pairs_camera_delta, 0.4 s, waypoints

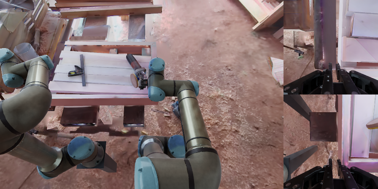R 67 18 1005, -1 50 87, 0 -87 50, 14. L -676 -44 1044, -1 47 88, 100 1 1, 12. Camera 1048, 1 -50 -87

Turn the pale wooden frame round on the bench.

R: position x=+1 y=-21 z=-75 rotation rx=+0.2 ry=+0.0 rz=+0.0 grip=+67 | L: position x=-8 y=-78 z=-44 rotation rx=+5.8 ry=+0.0 rz=+0.0 grip=+65
